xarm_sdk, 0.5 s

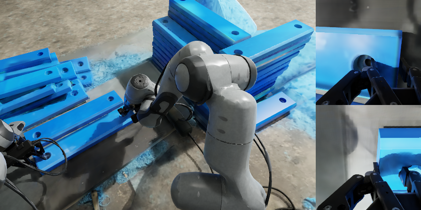R 607 -249 35, 39 6 -92, -14 99 1, 34. L 543 208 28, -16 -27 -95, -18 95 -24, 38. Camera -110 -20 939, 57 -32 -76, -49 -87 0
right.set_servo_cartesian([607.0, -249.0, 35.2, 179.3, 23.3, -172.4])
right.set_gripper_position(327)
left.set_servo_cartesian([543.4, 208.0, 28.2, -166.1, -11.8, -172.2])
left.set_gripper_position(369)

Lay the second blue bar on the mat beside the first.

right.set_servo_cartesian([606.5, -248.6, 35.2, 179.1, 23.2, -172.5])
right.set_gripper_position(533)
left.set_servo_cartesian([543.1, 207.4, 28.4, -166.0, -11.8, -172.5])
left.set_gripper_position(538)
